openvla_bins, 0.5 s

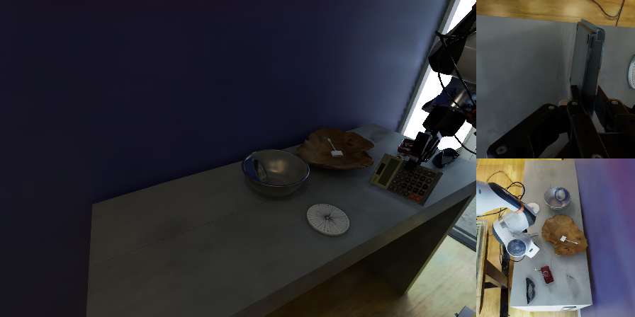R 483 24 644, -47 87 18, -73 -26 -64, 19. Camera 458, -1 -85 -53

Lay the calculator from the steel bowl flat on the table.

128 131 130 129 128 128 0
